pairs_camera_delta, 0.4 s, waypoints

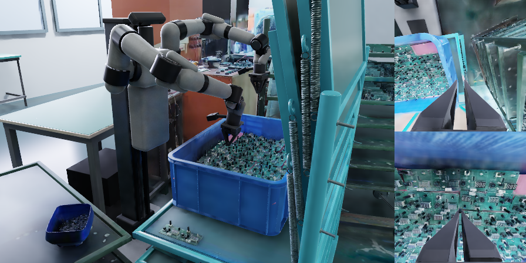R 129 48 1330, -15 90 41, 45 -31 84, 5. L 299 -197 1569, 3 93 36, 62 -30 72, 14. Camera 666, 0 -94 -34

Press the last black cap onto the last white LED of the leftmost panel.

R: position x=-2 y=+10 z=-34 rotation rx=-0.7 ry=+0.9 rz=+1.2 grip=-5 | L: position x=+0 y=+0 z=+0
